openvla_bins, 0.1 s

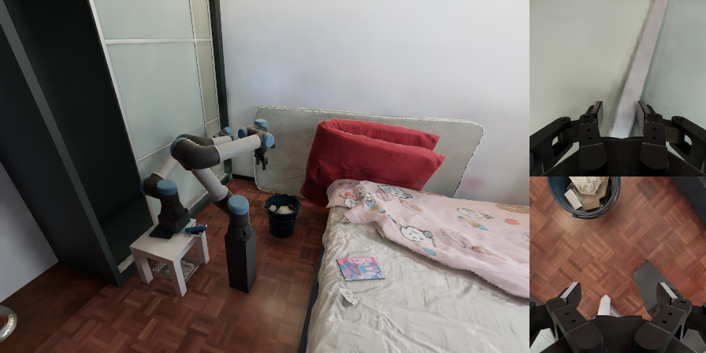R -25 -66 1603, -1 88 47, 44 43 -79, 85. L -537 -329 2406, -72 29 63, -26 73 -63, 40. Camera 1485, 0 -87 -49

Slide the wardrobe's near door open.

128 128 128 128 128 128 255 128 128 129 128 128 128 119
